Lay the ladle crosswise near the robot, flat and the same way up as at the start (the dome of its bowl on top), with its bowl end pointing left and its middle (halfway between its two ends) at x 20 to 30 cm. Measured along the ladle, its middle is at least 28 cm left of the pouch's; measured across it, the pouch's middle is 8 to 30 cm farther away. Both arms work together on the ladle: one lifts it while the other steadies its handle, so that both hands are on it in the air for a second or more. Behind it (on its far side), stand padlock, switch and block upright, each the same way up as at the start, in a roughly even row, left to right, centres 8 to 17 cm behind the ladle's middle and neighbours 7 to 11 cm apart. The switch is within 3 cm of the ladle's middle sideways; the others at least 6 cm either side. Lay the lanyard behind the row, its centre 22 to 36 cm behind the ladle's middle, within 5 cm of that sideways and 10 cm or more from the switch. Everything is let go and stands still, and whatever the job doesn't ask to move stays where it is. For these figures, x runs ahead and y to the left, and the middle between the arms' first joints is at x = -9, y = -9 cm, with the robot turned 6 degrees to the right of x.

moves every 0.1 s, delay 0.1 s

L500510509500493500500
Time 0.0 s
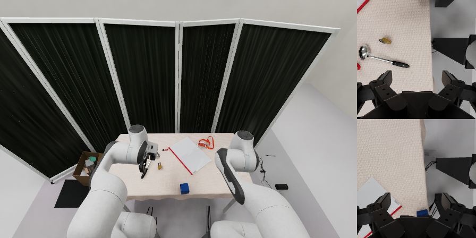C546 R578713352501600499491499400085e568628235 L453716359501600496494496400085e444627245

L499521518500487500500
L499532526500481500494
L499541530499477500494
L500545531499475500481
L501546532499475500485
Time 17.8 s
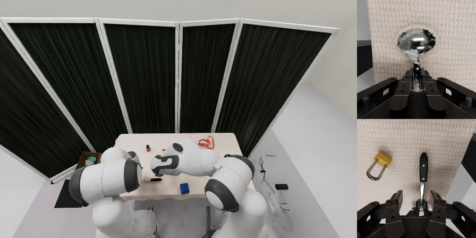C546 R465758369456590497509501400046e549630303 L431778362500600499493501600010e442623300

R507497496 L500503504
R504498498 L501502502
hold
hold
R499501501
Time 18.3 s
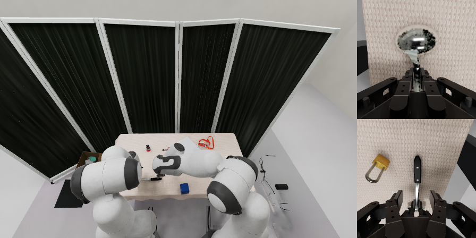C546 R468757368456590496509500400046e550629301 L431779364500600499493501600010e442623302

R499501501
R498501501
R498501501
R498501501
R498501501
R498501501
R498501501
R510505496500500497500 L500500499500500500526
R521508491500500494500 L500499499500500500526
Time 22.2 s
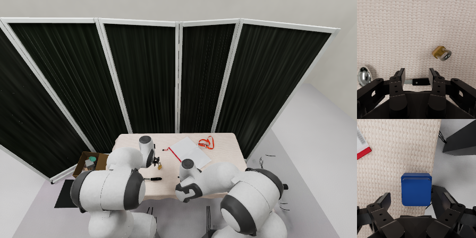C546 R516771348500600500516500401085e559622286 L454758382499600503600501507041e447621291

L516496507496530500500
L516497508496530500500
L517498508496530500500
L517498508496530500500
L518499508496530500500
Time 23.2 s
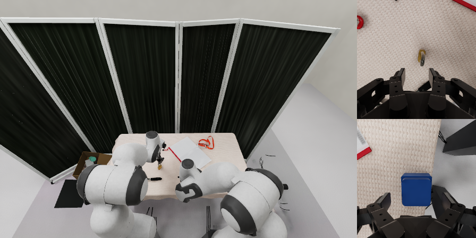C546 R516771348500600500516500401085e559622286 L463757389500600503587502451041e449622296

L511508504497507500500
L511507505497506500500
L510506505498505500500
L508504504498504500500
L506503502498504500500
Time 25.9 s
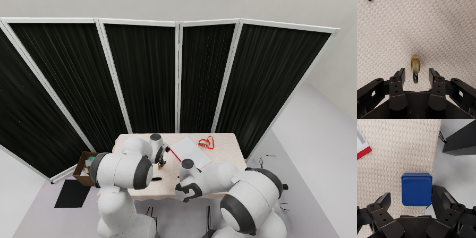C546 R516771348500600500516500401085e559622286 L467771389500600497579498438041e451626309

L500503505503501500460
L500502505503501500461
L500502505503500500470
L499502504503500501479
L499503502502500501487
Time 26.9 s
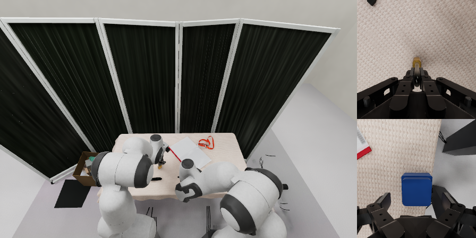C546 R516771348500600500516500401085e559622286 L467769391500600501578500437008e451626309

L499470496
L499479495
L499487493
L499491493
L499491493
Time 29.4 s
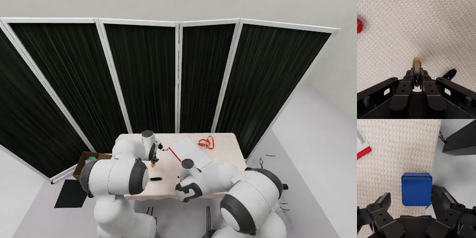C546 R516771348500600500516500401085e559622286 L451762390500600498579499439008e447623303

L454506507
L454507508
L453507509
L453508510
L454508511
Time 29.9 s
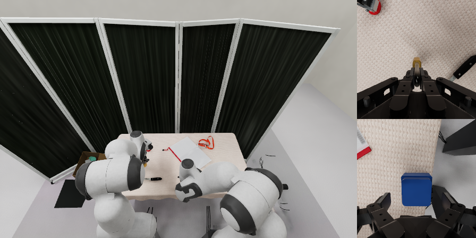C546 R516771348500600500516500401085e559622286 L434763390501600498579499439008e444624304

L466507511
L470508511
L475509511
L476509511
L477509511
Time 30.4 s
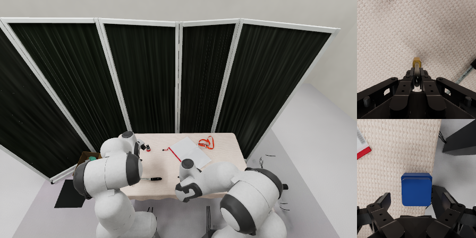C546 R516771348500600500516500401085e559622286 L423765391501600498579498439008e442625306

L482508510
L487509510
L491511509
L493512509
L493513508
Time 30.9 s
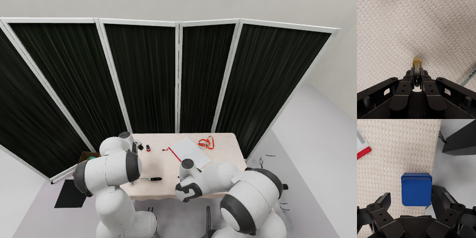C546 R516771348500600500516500401085e559622286 L420767391501600498579498439008e441626309

L492514508
L491514508
L492510508
L493507508
L494504508
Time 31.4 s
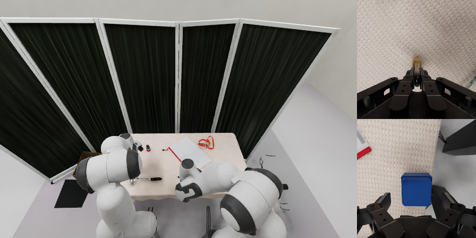C546 R516771348500600500516500401085e559622286 L419770391501600498579498439008e440627312

L494503508
L494503508
L495503506
L496503504
L498502502
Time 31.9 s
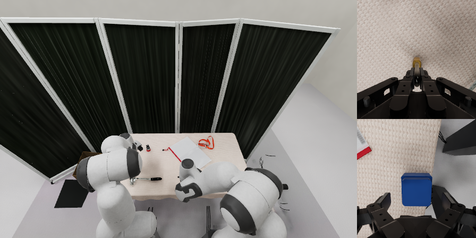C546 R516771348500600500516500401085e559622286 L418771393500600500578499438008e440628313

hold
hold
hold
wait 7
R500510501 L501501499500500500526
R499521503500501500500 L501500499500500500526
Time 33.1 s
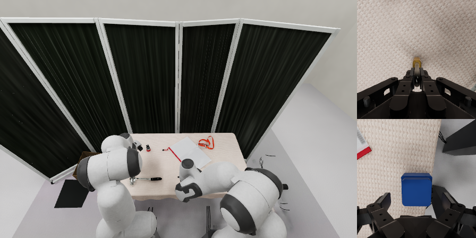C546 R516771348500600500516500401085e559623288 L417771393500600500578500438009e440628313

R499530503 L501499499500500500525
R498536504 L501497499500500500517
R497531504 L501483500500500500509
R496523505 L501469500
R495515506501502501460 L499455501500504500500
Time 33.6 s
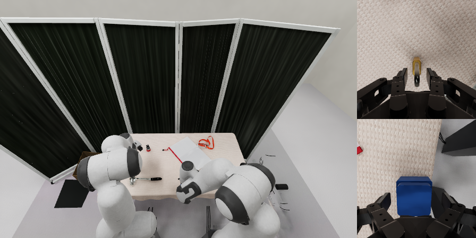C546 R517779347501600498517498401085e557625293 L417770394500600500578500438034e440627312

R495509507502502501460 L497445501499508500500
R496506507502502501460 L489446507499514501500
R497505506502501501460 L482453512499517501500
R497498506502501501460 L476471516498517501500
R498493504502501500460 L474487516497516501500
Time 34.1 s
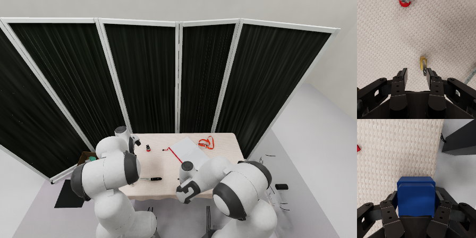C546 R516780348500600499516499401058e556626296 L415756398501600503570501429034e440625306

R498489503501501500460 L475498515496514501500
R499489502501501500460 L482503511496510501500
R500485500 L486504511496508501500
R501483498 L489502510496507500500
R501481497 L489499509497507500500
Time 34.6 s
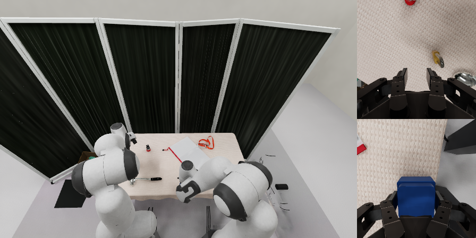C546 R515778350500600500516500401058e556625295 L407755403500600503559502419034e438626309

R501482496 L490497508497506500500
R501483495 L490496507497505500500
R501484495 L492496506497504499500
R502485494 L492496506497504499500
R502485494 L492497505497504499500
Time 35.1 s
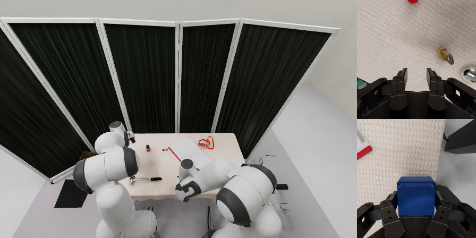C546 R515774350500600501514501401058e557624291 L403755407499600503553503415034e437628312

R502488494 L495497503497503499500
R502490493 L497497501497502499500
R502493493 L499497500497501499500
R502494493 L500496499497500499500
R502495493 L501496498497500499500
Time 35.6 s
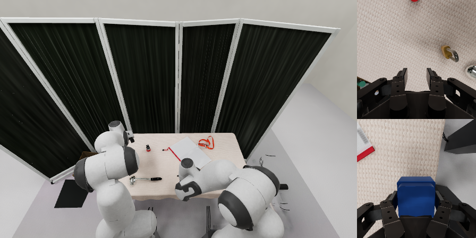C546 R515772351500600501514501401058e558623289 L402756408499600502551503414034e437628314

R502495493 L501496498497500499500
R502495494 L500496499
R502496496 L500497500
R502497497
R502499498
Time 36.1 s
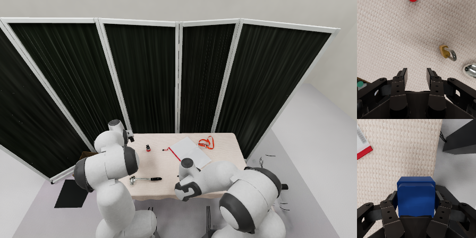C546 R515771349500600500515500401058e559623287 L402755408500600500551500414034e437628314

hold
hold
hold
R499501501
R499501501
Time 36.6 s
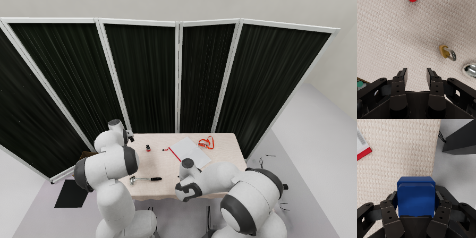C546 R516771349500600500515500401058e559622286 L402755407500600500551500414034e437628314

R499501501
R499501501
R499501501
R499501501
R490498510500499500490
R481494518
R471495528500495500490
R465497533499492500490
R462502536499489499490
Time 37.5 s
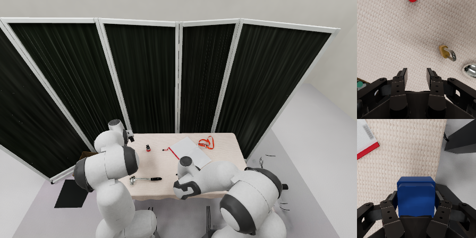C546 R510768353499600501518501402058e558623289 L402755407500600500551500414034e437628314

R462507537499488499490
R462510537499487498490
R462512537498487498490
R461513537498487498490
R461513538499487498490
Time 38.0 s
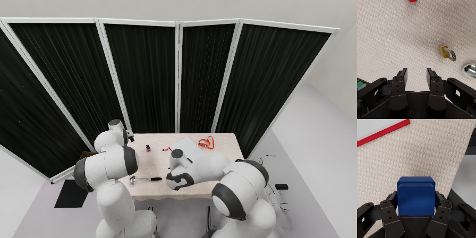C546 R497768365498600501532501405058e553627298 L402755407500600500551500414034e437628314

R461513538499487498490
R461513538499487498490
R461514538499487498490
R462515538500487498490
R462516539500487497490
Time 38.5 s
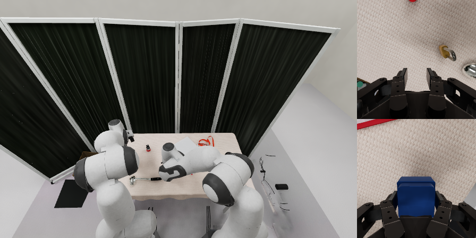C546 R484769376498600500545501411058e548634309 L402755407500600500551500414034e437628314

R462516539500487497490
R462517539500488497490
R463518538500488498490
R472517530500491498490
R476517527500493497490
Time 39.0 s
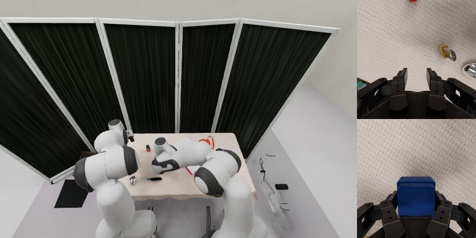C546 R471772387498600499557501418058e542642318 L402755407500600500551500414034e437628314

R480517524501494497490
R481515522501494497490
R483514520501495497490
R488513515501496497490
R491514512501497497490
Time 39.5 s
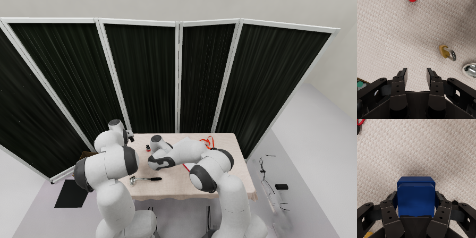C546 R465774392497600499561501421058e539649323 L402755407500600500551500414034e437628314

R495516510501498497490
R496517508501499497490
R497518508501499497490
R497518508501499497490
R497517508502499497490
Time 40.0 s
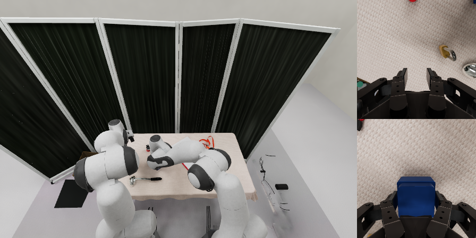C546 R463778394497600498561500421058e537652325 L402755408500600500551500414034e437628314

R497514507502498497490
R498512507502498497490
R499509506502499497490
R499508506502499497490
R500508506502499497490
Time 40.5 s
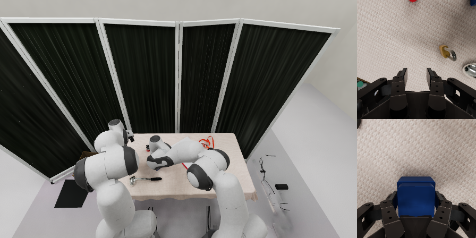C546 R463779394497600498562500421058e536653326 L402755408500600500551500414034e437628314

R500508505502499497490
R500508504502499497490
R500506503
R501506502
R501505502
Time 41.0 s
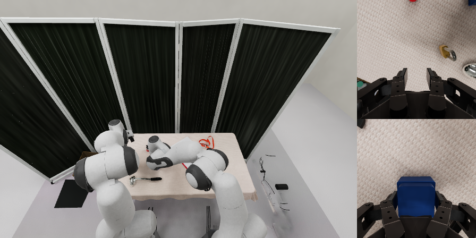C546 R462780395500600500564500423058e535654326 L402755407500600500551500414034e437628314

R501505501
R501505501
R502505501
R501505500
R501505500
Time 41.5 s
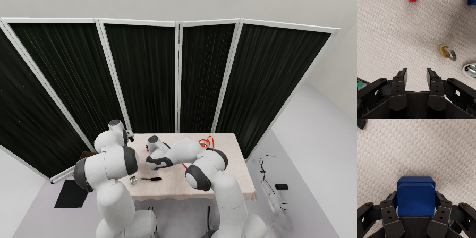C546 R462780395500600500563500422058e535654326 L402755407500600500551500414034e437628314

R501505500
R501505500
R501505500
R501505500500501500526
R501505500500501500526
R501503500500500500526 L510503506
R500499500500500500518 L520506512
R499482501501500501509 L530509518500500500513
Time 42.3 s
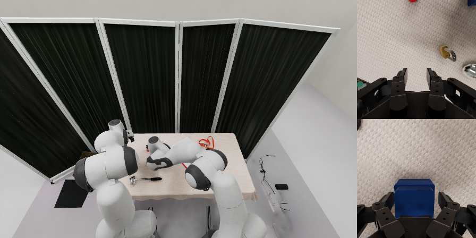C546 R463783395501600499563499422083e535655327 L404755408500600500551500414034e437629315

R500467502 L535512523500500500513
R509459506501504501500 L536515526499500500525
R520455507500508501500 L534515529499500500517
R530455508499514501500 L532516530499500500517
R536457508499519501500 L532516531500500500511
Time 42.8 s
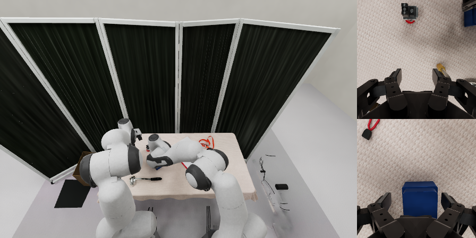C546 R465776400501600502558501419083e536653326 L417758415500600500551500414061e440631318

R538461506498522501500 L532516531
R538464502498523502500 L533516531
R538465500498524502500 L533515532
R537465499498524502500 L533515532
R527471494498517502500 L522512526
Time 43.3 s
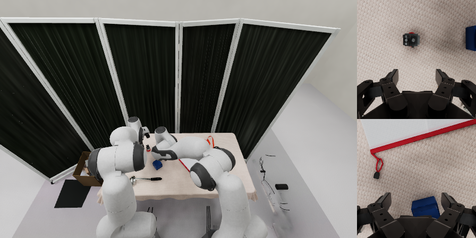C546 R478767409502600502533502406083e541649324 L430762423500600501551500414064e442634325

R525472493498516502500 L520512524
R522474492497515502500 L518511522
R522475492497515502500 L518511521
R517478490498511503500 L514509517
R515479490498510503500 L509507513
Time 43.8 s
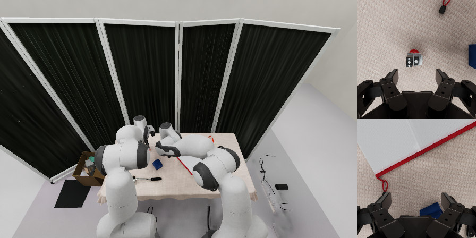C546 R485762412503600502517501402083e543646323 L437764429501600501551501414064e444637329

R513480489498509503500 L503506509
R512480488498508503500 L500504507
R511480488498508503500 L499503505
R511480488498507503500 L499502503
R511481488498507502500
